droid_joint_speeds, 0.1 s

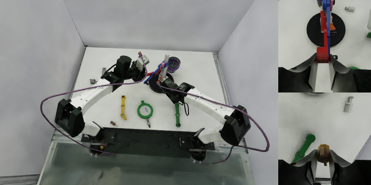R joints 46 82 62 -52 31 0, 249 -174 136, 55 -17 -82, 50 -71 49, 23. L joints -32 80 64 -11 18 9, 335 44 233, 56 -71 -43, -78 -62 0, 20. Camera -159 42 930, 47 3 -88, 6 -100 0

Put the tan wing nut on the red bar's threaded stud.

[0.29, -0.17, -0.32, 0.53, 0.36, -0.54, 1.00, 0.00, 0.00, 0.01, -0.01, 0.00, 0.00, 1.00]
